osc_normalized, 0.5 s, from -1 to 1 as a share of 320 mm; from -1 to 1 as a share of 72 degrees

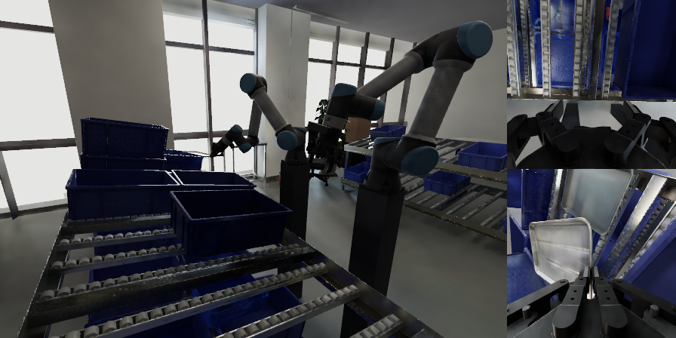R 427 -725 325, 43 -59 -68, -24 66 -72, 5. L 378 258 447, 17 -17 -97, 4 -98 18, 85. Camera 1037 874 670, -50 -83 -26, -86 51 0

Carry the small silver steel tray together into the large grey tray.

[-0.014, -0.358, -0.042, 0.045, -0.002, -0.272, 1.00, 0.000, 0.000, 0.000, 0.000, 0.000, 0.000, -1.00]
